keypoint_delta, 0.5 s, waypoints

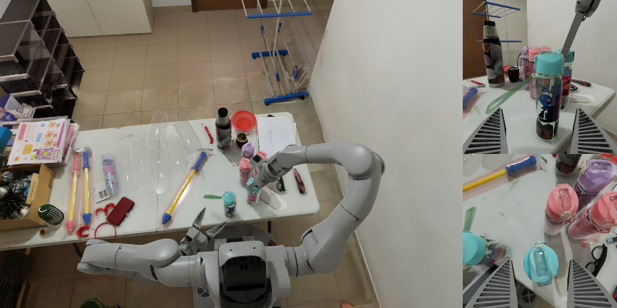R 109 1248 621, -19 95 23, 77 0 64, 90. L -93 1330 482, 54 24 80, 83 -1 -56, 114. Camera 1472, -1 84 54, 100 1 0

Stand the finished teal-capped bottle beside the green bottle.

R499519503506502503496500496 L500500500504500497496500502
